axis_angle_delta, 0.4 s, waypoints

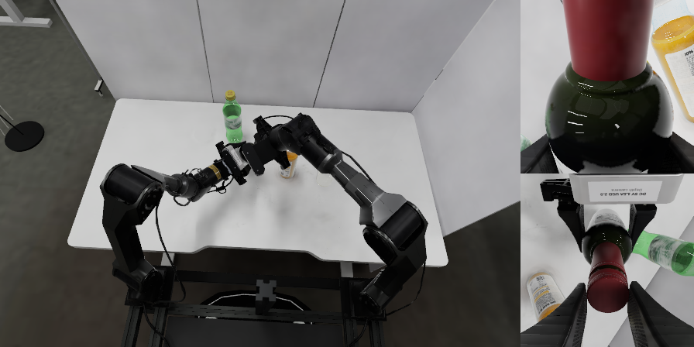R 336 13 255, 36 34 -87, 66 56 49, 29. L 387 59 134, 73 -63 -27, -66 -55 -50, 61. Camera -102 -1 940, 46 2 -89, 7 -100 2

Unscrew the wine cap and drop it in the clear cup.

right position: -0.8 -0.6 1.8; rotation: 0.75 -0.65 0.14 0.2; gripper: 1.5
left position: 0.1 0.3 -0.3; rotation: 0.41 0.67 0.61 0.9; gripper: 4.5
